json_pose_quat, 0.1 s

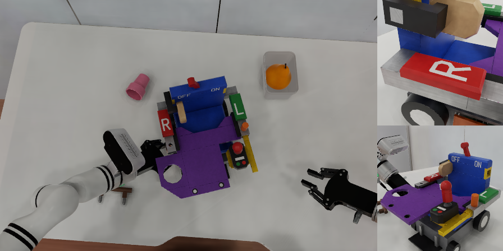R 285 -243 144, 46 74 -50, 85 -53 0, 22. L 367 71 39, 45 -62 -64, -81 -59 0, 30. Camera 160 18 920, 30 1 -95, 2 -100 0
{"right": {"position": [0.285, -0.243, 0.144], "rotation": [0.243, -0.755, -0.421, -0.439], "gripper": 0.022}, "left": {"position": [0.367, 0.071, 0.039], "rotation": [0.191, 0.808, -0.410, 0.378], "gripper": 0.030}}

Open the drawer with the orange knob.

{"right": {"position": [0.286, -0.243, 0.144], "rotation": [0.243, -0.756, -0.421, -0.439], "gripper": 0.023}, "left": {"position": [0.369, 0.071, 0.039], "rotation": [0.189, 0.810, -0.407, 0.379], "gripper": 0.000}}
